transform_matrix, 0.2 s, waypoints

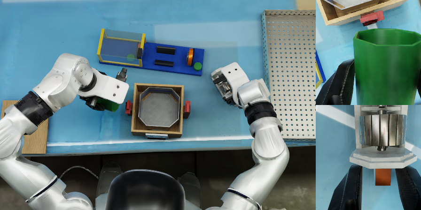R 348 -207 25, 15 11 -98, 55 -84 -1, 30. L 276 130 162, -6 -26 -96, -97 24 0, 52. Camera 81 -17 955, 24 2 -97, 10 -99 0
right matrix: 0.823 0.547 0.154 0.348 0.537 -0.837 0.108 -0.207 0.188 -0.007 -0.982 0.025; gripper: 0.030
left matrix: -0.234 -0.970 -0.063 0.276 -0.934 0.243 -0.261 0.130 0.269 -0.002 -0.963 0.162; gripper: 0.052

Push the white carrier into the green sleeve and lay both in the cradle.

right matrix: 0.821 0.548 0.161 0.349 0.536 -0.837 0.115 -0.207 0.198 -0.008 -0.980 0.024; gripper: 0.000
left matrix: -0.234 -0.970 -0.066 0.276 -0.932 0.243 -0.270 0.130 0.278 -0.001 -0.961 0.162; gripper: 0.042
